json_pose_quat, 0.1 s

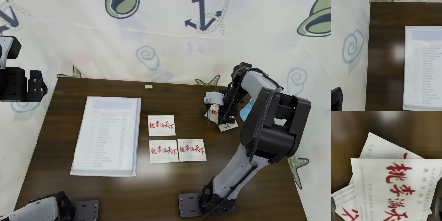R 342 -346 39, 2 0 -100, 97 -23 2, 98. L 269 276 309, 46 1 -89, 0 -100 -2, 98. Camera -3 -5 706, 47 -14 -87, -7 -99 12
{"right": {"position": [0.342, -0.346, 0.039], "rotation": [0.008, 0.784, 0.621, 0.007], "gripper": 0.098}, "left": {"position": [0.269, 0.276, 0.309], "rotation": [0.008, -0.971, 0.003, -0.238], "gripper": 0.098}}

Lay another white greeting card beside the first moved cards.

{"right": {"position": [0.350, -0.358, 0.037], "rotation": [0.018, 0.785, 0.619, 0.011]}}
